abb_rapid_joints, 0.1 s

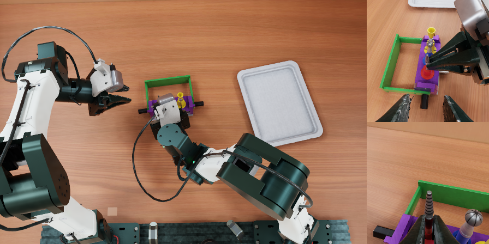R joints 55 118 46 52 32 11, 352 91 82, 90 34 -28, 36 -93 1, 5. L joints 10 103 76 -63 55 90, 345 176 164, 16 -80 -58, -98 -19 -1, 27. Camera 17 19 892, 33 1 -95, -2 -100 -2
T_ROB_R: MoveAbsJ [55.1,118.5,46.1,52.3,32.1,10.7], vmax, fine, tool0;
T_ROB_R: g_MoveTo 5.1;
T_ROB_L: MoveAbsJ [10.3,102.8,75.8,-62.7,54.6,90.0], vmax, fine, tool0;
T_ROB_L: g_MoveTo 27.1;

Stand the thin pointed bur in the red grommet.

T_ROB_R: MoveAbsJ [55.1,120.1,45.7,55.0,31.9,10.4], vmax, fine, tool0;
T_ROB_R: g_MoveTo 0.0;
T_ROB_L: g_MoveTo 26.9;
